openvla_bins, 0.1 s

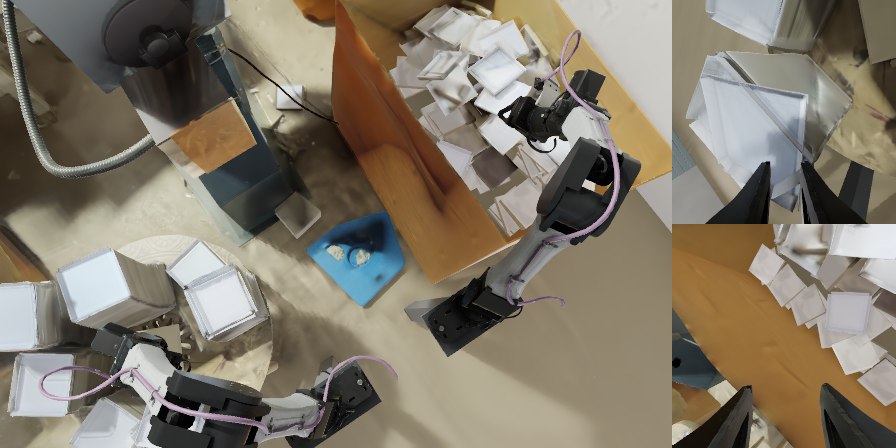R 403 -247 1107, -36 -26 90, 83 36 43, 40. L -364 353 1002, -15 66 74, 15 -72 68, 18. Camera 1319, 0 -19 -98

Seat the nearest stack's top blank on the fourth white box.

128 128 128 128 128 128 114 125 128 131 127 128 128 51
